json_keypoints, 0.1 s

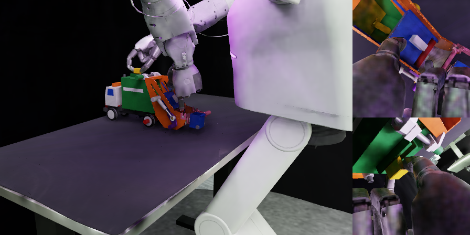R 553 12 195, -3 51 -86, -100 -4 1, 23, tips -39 -79 198, -35 -110 197, -18 -75 99, 1 -78 91, 19 -87 80. L 372 24 123, 57 -69 -45, -64 -3 -77, 47, tips -48 68 199, -46 124 200, -17 75 101, 3 76 93, 21 82 84. Camera -227 922 338, 54 -80 -26, -83 -56 0
{"right": {"points": [556.2, -48.9, 298.1, 574.8, 12.8, 194.6, 531.4, 11.1, 194.9], "thumb": [-38.5, -79.0, 198.0], "index": [-35.4, -109.9, 197.0], "middle": [-17.5, -74.8, 99.2], "ring": [1.1, -78.5, 90.6], "little": [19.3, -86.8, 80.1]}, "left": {"points": [303.2, 106.3, 177.0, 350.4, 23.2, 97.2, 393.1, 25.0, 148.5], "thumb": [-48.4, 68.3, 199.2], "index": [-46.0, 124.1, 199.8], "middle": [-16.6, 74.7, 100.7], "ring": [2.8, 75.6, 92.7], "little": [20.6, 82.5, 84.1]}}

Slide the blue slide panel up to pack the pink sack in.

{"right": {"points": [556.0, -48.8, 298.1, 563.2, 12.5, 194.7, 542.8, 11.7, 194.8], "thumb": [-38.6, -78.9, 198.1], "index": [-35.2, -109.4, 196.8]}, "left": {"points": [305.7, 103.8, 175.1, 352.0, 20.7, 94.0, 396.6, 22.5, 147.4], "thumb": [-48.1, 69.0, 199.1], "index": [-45.7, 123.2, 199.7]}}
